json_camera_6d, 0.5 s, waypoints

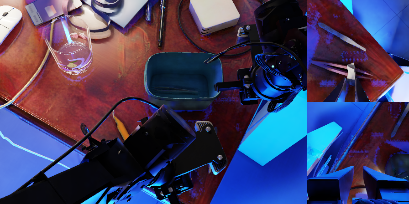R 178 -14 698, -5 20 98, -100 6 -6, 15. L 45 115 677, 42 17 89, 33 88 -33, 12. Camera 689, 4 -36 -93
{"right": {"position": [0.178, -0.014, 0.698], "rotation": [0.072, 0.979, -0.192, -0.996, 0.062, -0.058], "gripper": 0.015}, "left": {"position": [0.045, 0.115, 0.677], "rotation": [0.844, -0.433, -0.316, 0.332, 0.885, -0.327], "gripper": 0.012}}

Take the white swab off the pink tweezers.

{"right": {"position": [0.178, -0.019, 0.683], "rotation": [0.072, 0.979, -0.189, -0.996, 0.062, -0.058], "gripper": 0.024}, "left": {"position": [0.029, 0.100, 0.661], "rotation": [0.828, -0.445, -0.341, 0.341, 0.882, -0.325], "gripper": 0.008}}
